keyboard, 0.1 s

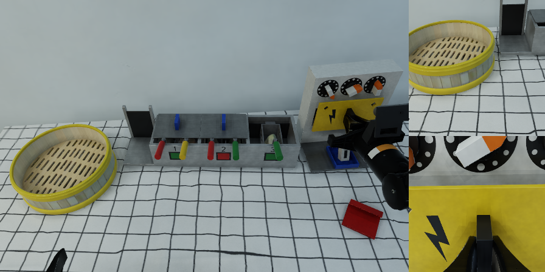R 299 454 493, -6 18 98, 100 -1 6, 9. L -273 399 170, 1 27 96, 100 2 -2, 100. Camera 564, -4 70 71, 100 5 0

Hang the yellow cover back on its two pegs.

R> w1 x9
